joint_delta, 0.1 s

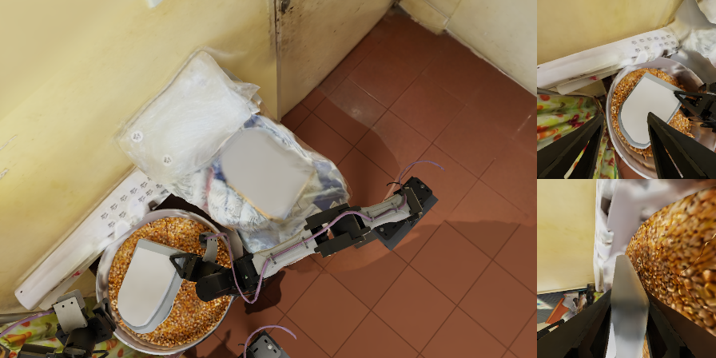R joints 69 142 104 6 41 105, 332 237 99, 84 37 -39, -31 -26 -91, 35. L joints 34 98 92 -67 36 49, 360 435 239, 53 -36 -77, -40 -90 14, 54. Camera 91 108 1303, 18 -16 -97, -70 -71 -2

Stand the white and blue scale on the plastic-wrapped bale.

R514457487504510489465 L500500500500500500499
